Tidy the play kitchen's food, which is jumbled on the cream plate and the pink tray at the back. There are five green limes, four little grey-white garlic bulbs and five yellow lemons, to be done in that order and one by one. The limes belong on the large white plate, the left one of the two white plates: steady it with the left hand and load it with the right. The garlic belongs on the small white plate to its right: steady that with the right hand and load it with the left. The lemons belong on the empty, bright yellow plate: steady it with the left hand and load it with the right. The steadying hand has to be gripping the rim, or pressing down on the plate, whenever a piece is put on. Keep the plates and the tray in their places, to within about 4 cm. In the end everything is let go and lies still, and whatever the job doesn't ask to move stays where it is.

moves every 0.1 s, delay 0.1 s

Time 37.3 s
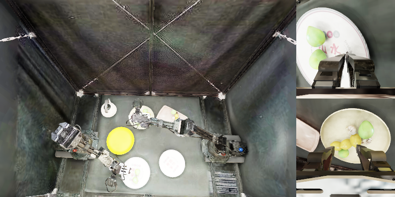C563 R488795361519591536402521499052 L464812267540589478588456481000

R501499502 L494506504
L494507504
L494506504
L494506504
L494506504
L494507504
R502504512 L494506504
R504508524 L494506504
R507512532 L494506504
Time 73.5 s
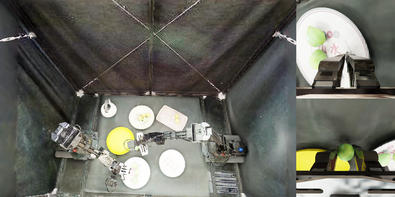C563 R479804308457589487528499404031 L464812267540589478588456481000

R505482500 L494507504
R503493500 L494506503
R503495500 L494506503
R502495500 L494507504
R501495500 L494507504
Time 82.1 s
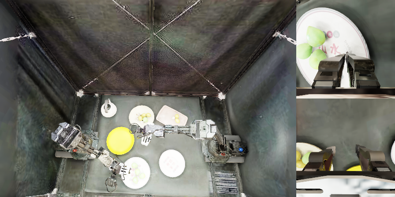C563 R499794325499600503470503405048 L464812267540589478588456481000

R503499516500503498500 L494507504
R503499517500503498500 L494507504
R504499516500503498500 L494506504
R504499515500503498500 L494506503
R504500514500503498500 L494506503
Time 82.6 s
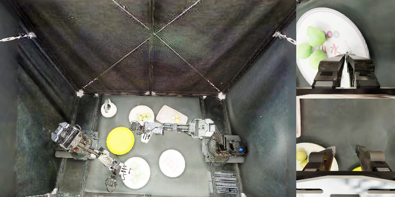C563 R499794329502600503468504405048 L464812267540589478588456481000

R503499513 L494506504
R503500511 L494507504
R502499508 L494507504
R502500506 L494506503
R501499506 L494507504
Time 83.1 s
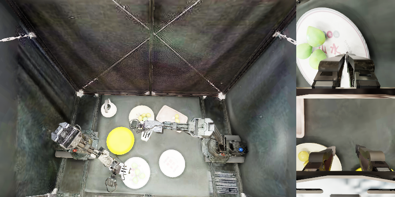C563 R499794331503600503467504406048 L464812267540589478588456481000

R502499505 L494507504
R502499505 L494506504
R502500505 L494507503
R501499503 L494507503
L494506504
L494506504
L494507504
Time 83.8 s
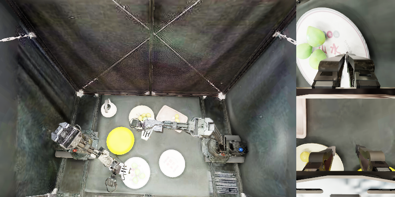C563 R500794332503600503466504406048 L464812267540589478588456481000

L494507504
L494507503
L494506504
L494507504
R497502512 L494507504
R494505523 L494507504
R492508534 L494507503
R492511538 L494506503
R492510539 L494506504
R491510537 L494507504
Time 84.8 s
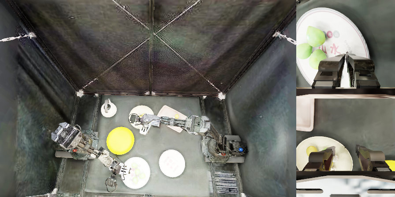C563 R497796343503600503467504406048 L464812267540589478588456481000

R492510535 L494507504
R493511534 L494507504
R494511527 L494506504
R496510522 L494507504
R497511513 L494507504
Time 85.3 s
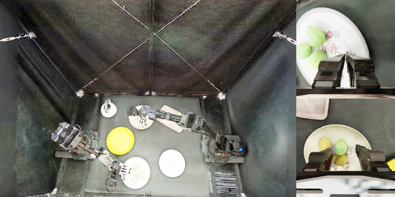C563 R493801358503600503466504406048 L464812267540589478588456481000

R499513509 L494506503
R499516505 L494506503
R499516503 L494507504
R500517502 L494507504
R502518502 L494506504
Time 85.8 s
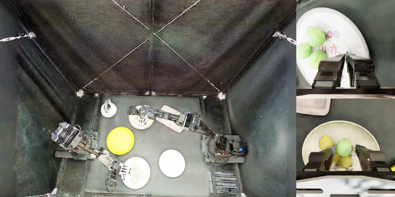C563 R492806360502600503466504406048 L464812267540589478588456481000

R504514501 L494506503
R504509501 L494507503
R504506501 L494506503
R505506501 L494507504
R503504501 L494506504
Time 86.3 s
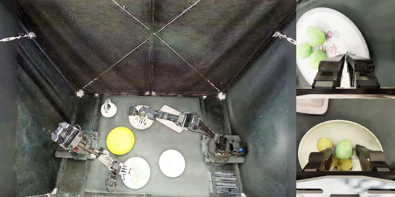C563 R492809360503600503466504406048 L464812267540589478588456481000

R501501500 L494506504
L494507503
L494507503
R500500499499500500460 L494506504
R500500499499500500460 L494506504
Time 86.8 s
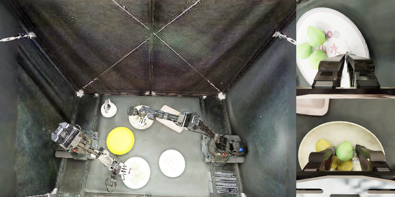C563 R493810360503600503466504406036 L464812267540589478588456481000

R500500500500500500464 L494507504
R500500500500500500467 L494507504
R500499500500500500467 L494507503
R501500500500500500467 L494507504
R502489498 L494507504
R505480498 L494507504
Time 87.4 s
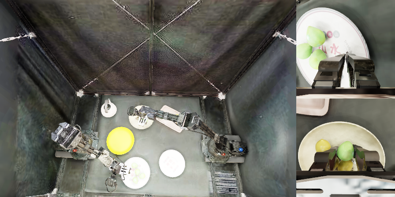C563 R493810360503600503466504406034 L464812267540589478588456481000

R506466497 L494506503
R506454497 L494506504
R503463498 L494507504
R501476500 L494507504
R499488500 L494506504
